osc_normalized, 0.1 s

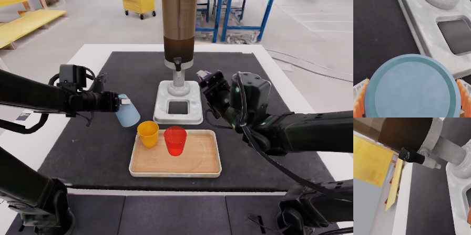R 318 -92 241, 93 34 -12, 6 -47 -88, 90. L 379 200 132, 69 -49 -54, -38 -87 31, 64. Camera -138 -6 545, 72 0 -69, 0 -100 0

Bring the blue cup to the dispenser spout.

[0.004, 0.040, -0.001, 0.046, -0.007, -0.011, -0.99, 0.003, -0.048, 0.032, -0.106, 0.034, 0.026, -0.19]
